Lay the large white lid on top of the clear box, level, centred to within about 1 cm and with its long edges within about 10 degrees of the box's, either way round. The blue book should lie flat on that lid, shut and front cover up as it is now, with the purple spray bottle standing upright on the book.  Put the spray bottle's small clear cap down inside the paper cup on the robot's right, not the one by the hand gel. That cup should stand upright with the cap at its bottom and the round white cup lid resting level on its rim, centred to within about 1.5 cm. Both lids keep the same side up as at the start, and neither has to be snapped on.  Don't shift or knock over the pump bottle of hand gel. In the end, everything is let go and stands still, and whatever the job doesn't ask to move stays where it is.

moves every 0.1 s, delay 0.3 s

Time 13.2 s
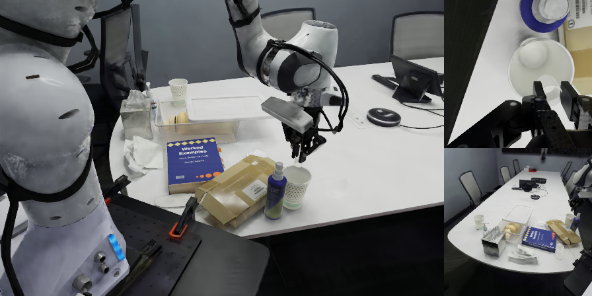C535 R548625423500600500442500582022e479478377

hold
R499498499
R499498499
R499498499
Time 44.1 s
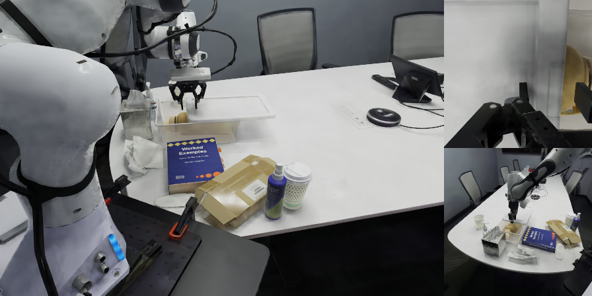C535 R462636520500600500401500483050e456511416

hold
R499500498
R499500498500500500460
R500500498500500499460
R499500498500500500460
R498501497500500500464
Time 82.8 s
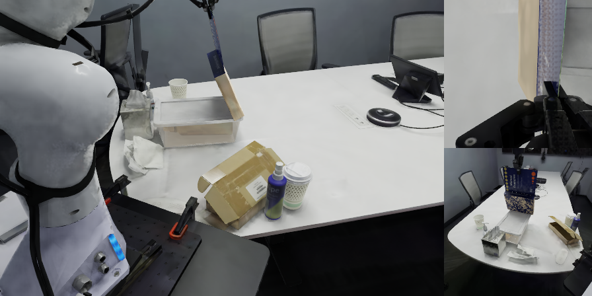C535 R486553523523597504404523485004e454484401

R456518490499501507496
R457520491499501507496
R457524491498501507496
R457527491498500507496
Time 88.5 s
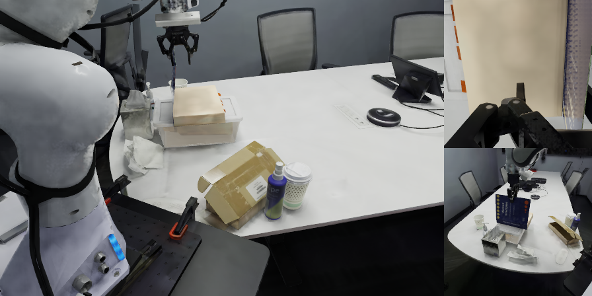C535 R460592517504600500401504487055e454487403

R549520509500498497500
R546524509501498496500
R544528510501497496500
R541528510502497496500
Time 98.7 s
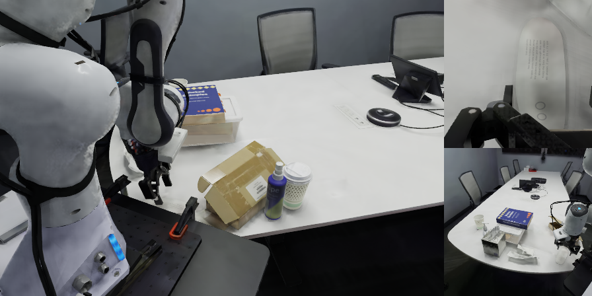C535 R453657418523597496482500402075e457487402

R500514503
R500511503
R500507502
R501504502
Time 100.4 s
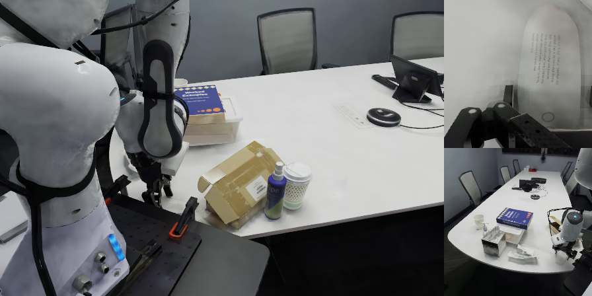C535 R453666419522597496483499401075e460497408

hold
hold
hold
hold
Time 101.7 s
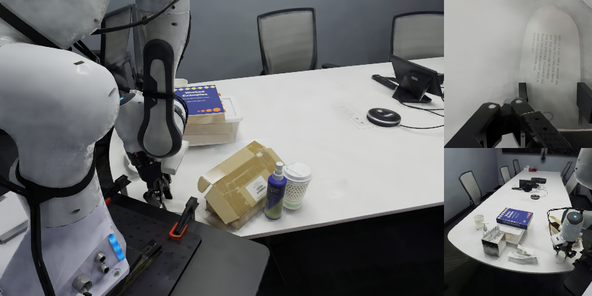C535 R453666420523597496484500401049e460496408

R500500497500501500460
R500500497
R500500497
R500500497
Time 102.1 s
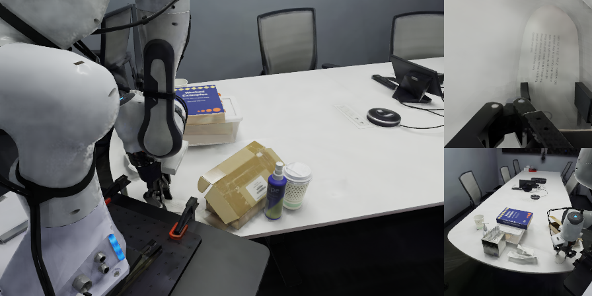C535 R453666420522597497484500401048e460496408

R500500497
R500500497
R500500497
R500500497
R500500497
R500500497
R500500497
R500500497
R500500497
R500500497
R500500497
R500500497
R500500497
R500500497
R505500500499497500490
R510499503499493500490
R514499506499490500490
R518499508499488500490
R520499509500487500490
R520499509500488501490
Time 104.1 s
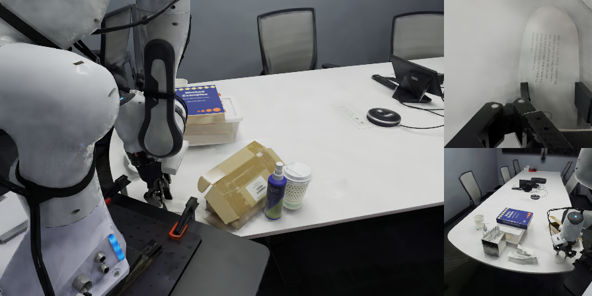C535 R453666420523597497486500401048e460496408

R517499508499490501490
R511500505499493502490
R507500504499493502490
R505500504499493503490
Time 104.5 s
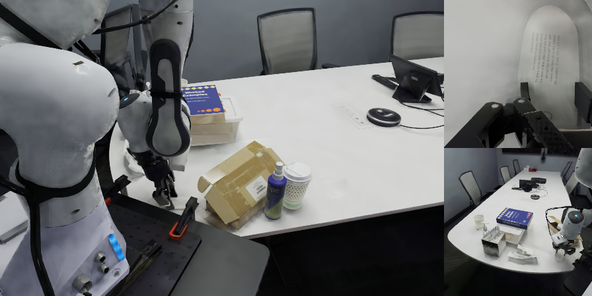C535 R458666422524597500497501400048e461496407

R506500504498492503490
R507500504498493503490
R505500503498494503490
R501500502499496503490
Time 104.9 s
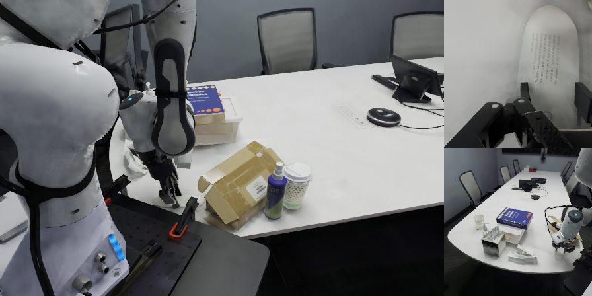C535 R461666424525597502502501400048e462496407

R499500501499497503490
R498500500499497503490
R498500500499498503490
R498500500499498503490
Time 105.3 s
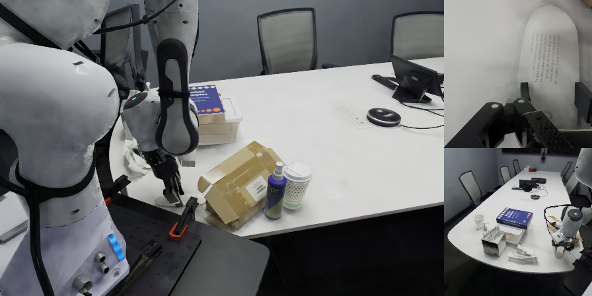C535 R463666425525597502506501400048e462496407

R499500500499498502490
hold
hold
hold
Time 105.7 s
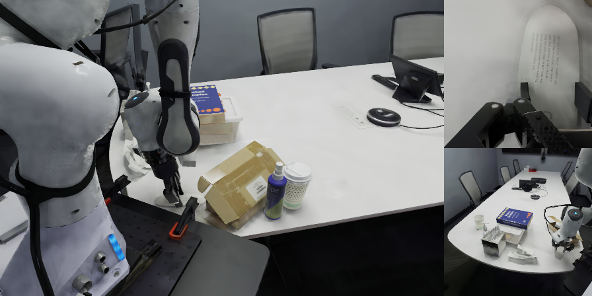C535 R463666425523597502507500400048e462496407

hold
hold
hold
hold
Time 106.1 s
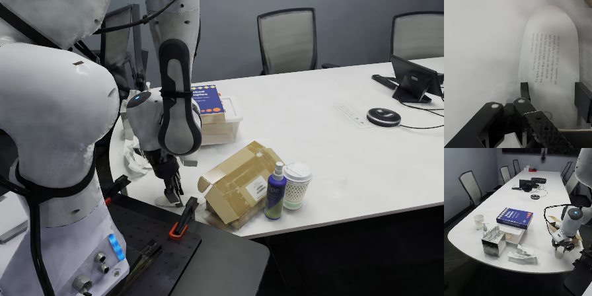C535 R463666425523597502509500400048e462497407

hold
hold
R500499500500501500514
R500498500500501500508
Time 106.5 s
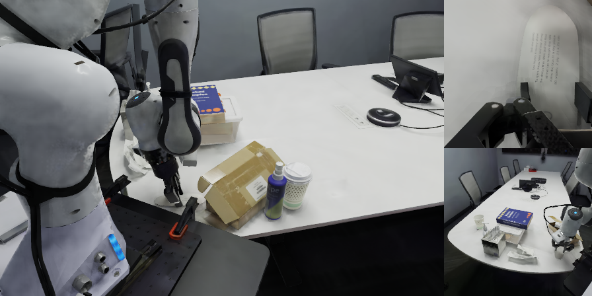C535 R462666425523597502509500400048e462497407

R500495500500501500508
R500492500
R500481500
R500470500
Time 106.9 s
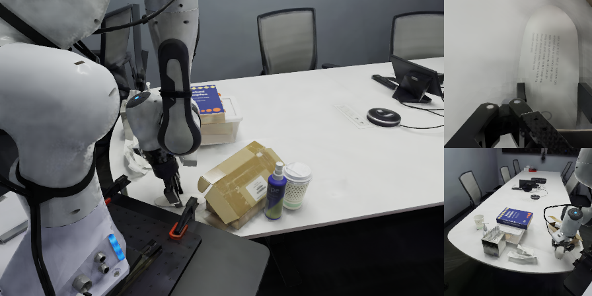C535 R463666425523597502509500400054e461496407

R500448501
R500429499
R499415496
R498429493
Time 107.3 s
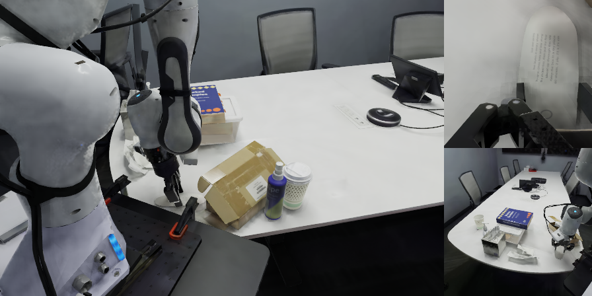C535 R463664425522598501508499400055e460494406

R497427489
R505428487500504499500
R514425487499509499500
R529438487499515499500
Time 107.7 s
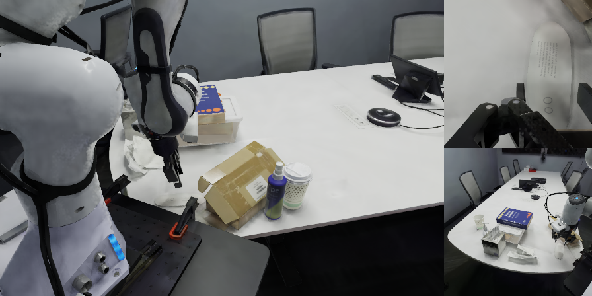C535 R463647429522598502508500400055e453480397

R539453484498519498500
R544473482497523498500
R545489484496525499500
R544499488496526500500
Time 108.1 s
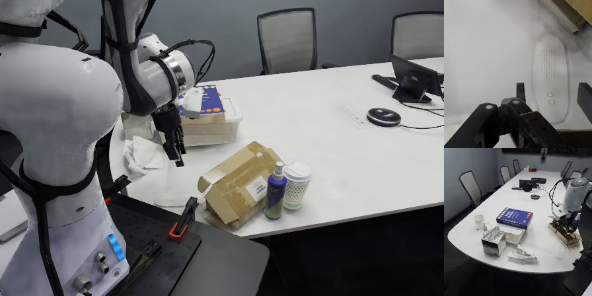C535 R468630432521598502498502400055e451468383

R545503493496526500500
R545506497496526500500
R541508499496524500500
R531509498496518500500
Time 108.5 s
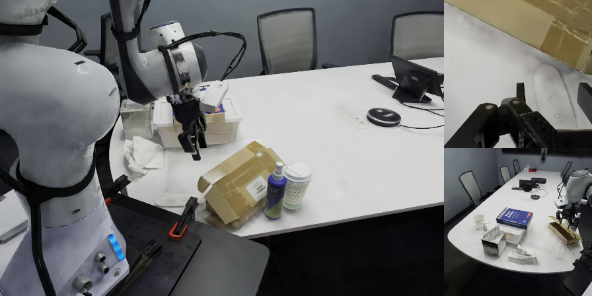C535 R482625430521598497472503404055e453465377

R525509498496516501500
R519508497495514501500
R517507496495513501500
R514506496496512501500
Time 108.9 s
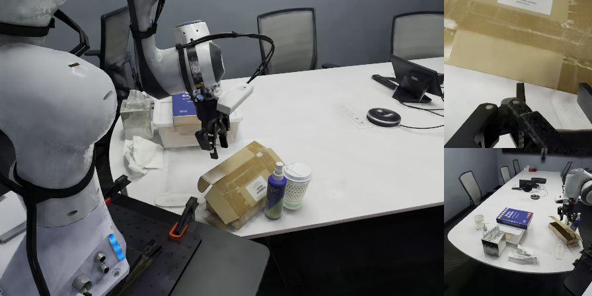C535 R495626432521598493451504413055e457468379

R511505495496510501500
R507505494496509501500
R505504494496509502500
R504504494496509502500
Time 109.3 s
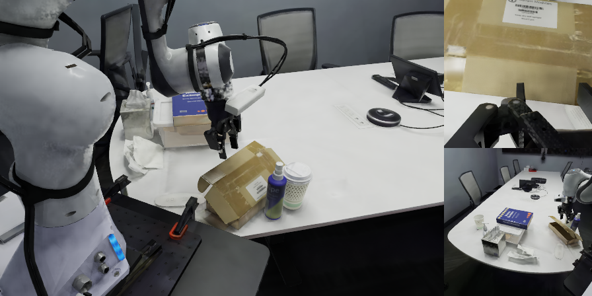C535 R500627433520598490443503418055e459470381

R505504494496509502500
R504504494496507501500
R501504493496506501500
R498503493496505502500
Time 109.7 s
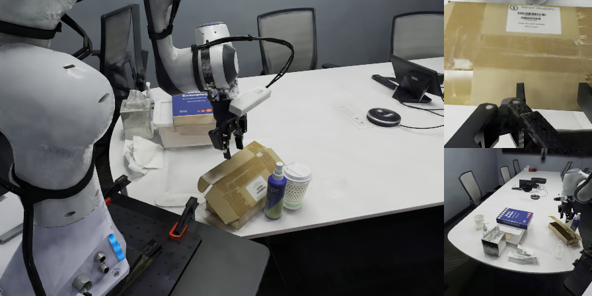C535 R504628433519598489437503422055e461471382

R496503492496504502500
R495502492496503502500
R495502492496503502500
R495502492496503502500
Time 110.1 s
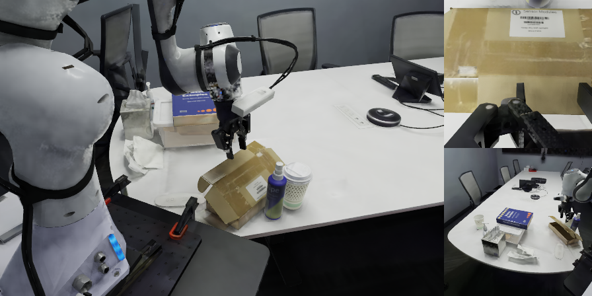C535 R506628434518598489435503424055e462472383

R496501493497502501500
R498501496
R499500497
hold
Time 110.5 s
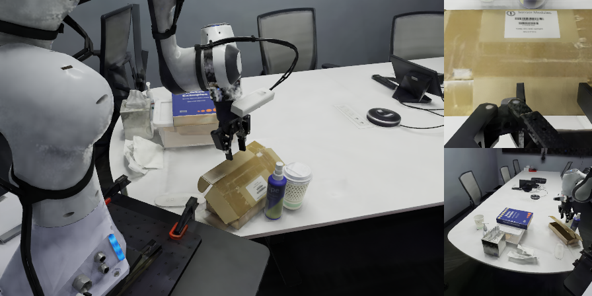C535 R505629433517598486434501425055e462472383

hold
hold
hold
R500514500
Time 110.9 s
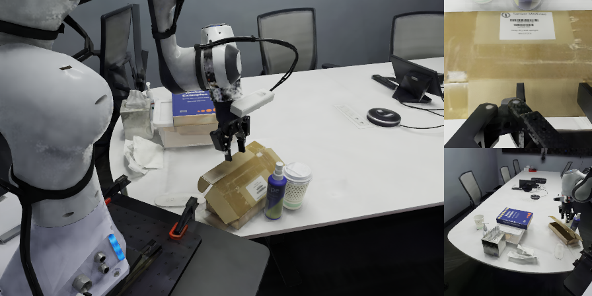C535 R505629432517597485433500426055e463472383

R500529501
R500538501
R502547504
R504553505
R505549506
R505536506
R506522506502498498500
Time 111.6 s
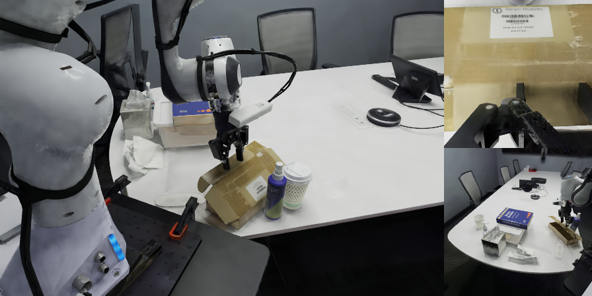C535 R504638430515597483432498427055e465477388

R506513506502498498500
R506510506502498498500
R505509505502498498500
R504510504502498498500
